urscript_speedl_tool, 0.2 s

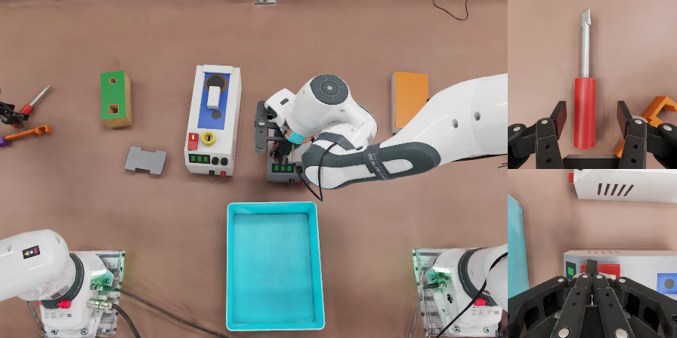R 43 913 358, -25 97 2, 4 -1 100, 0. L -764 1014 537, 24 91 34, 84 -2 -53, 58. Camera 1054, -1 95 32, 100 1 0

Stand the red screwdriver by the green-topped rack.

speedl(in_tool([0.000, 0.000, 0.000, 0.00, 0.00, 0.00]), a=5) # right
rq_move(255) # right
speedl(in_tool([-0.009, 0.001, 0.018, 0.00, 0.00, 0.00]), a=5) # left
rq_move(86) # left
